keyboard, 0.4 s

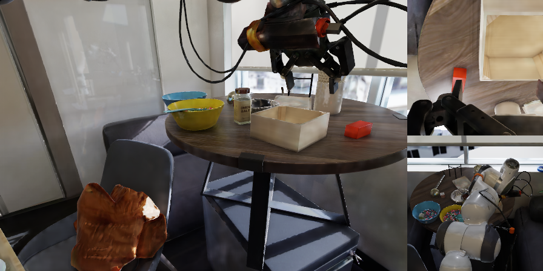R 227 83 447, 37 89 28, -60 0 80, 88. Camera 206, -2 36 93, 100 6 0

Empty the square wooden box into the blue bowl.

> x1
